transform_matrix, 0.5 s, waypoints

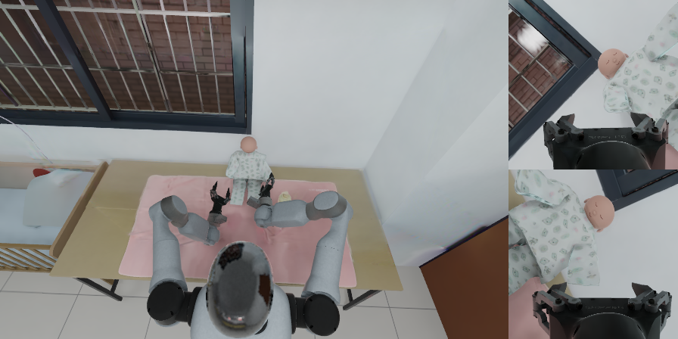R 693 -75 240, 97 -5 -25, 21 -39 90, 102. L 677 177 179, 99 -10 12, 2 -70 -71, 89. Camera -128 -20 1312, 64 2 -77, 5 -100 2
right matrix: 0.144 0.209 0.967 0.693 0.918 -0.394 -0.051 -0.075 0.370 0.895 -0.248 0.240; gripper: 0.102
left matrix: -0.156 0.020 0.988 0.677 -0.705 -0.702 -0.097 0.177 0.692 -0.712 0.124 0.179; gripper: 0.089

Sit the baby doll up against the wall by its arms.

right matrix: 0.138 0.215 0.967 0.692 0.916 -0.400 -0.041 -0.074 0.378 0.891 -0.252 0.243
left matrix: -0.151 0.023 0.988 0.676 -0.712 -0.696 -0.093 0.181 0.686 -0.718 0.121 0.180; gripper: 0.090
